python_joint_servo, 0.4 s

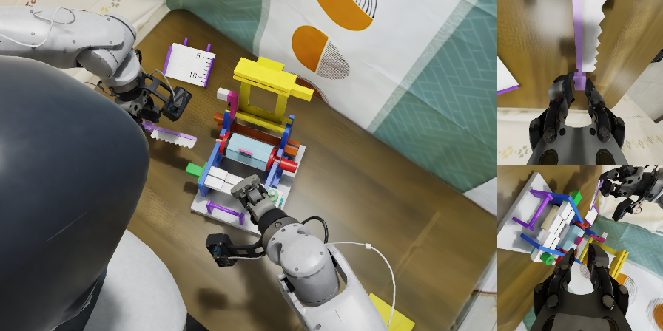R joints -37 -24 14 -127 -128 -24 -3, 339 -43 193, 35 75 -56, 17 53 83, 24. L joints -4 -36 24 -96 16 -35 -51, 363 245 102, -11 -19 -98, -97 -21 15, 19. Camera 113 -203 1105, 28 19 -94, 55 -83 0
right.servo_j([-0.648, -0.427, 0.248, -2.219, -2.227, -0.422, -0.058])
right.gripper.move(0.024)
left.servo_j([-0.072, -0.632, 0.422, -1.672, 0.271, -0.610, -0.885])
left.gripper.move(0.019)

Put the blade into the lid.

right.servo_j([-0.712, -0.454, 0.304, -2.320, -2.203, -0.494, 0.068])
right.gripper.move(0.023)
left.servo_j([-0.085, -0.652, 0.397, -1.739, 0.120, -0.500, -0.928])
left.gripper.move(0.000)
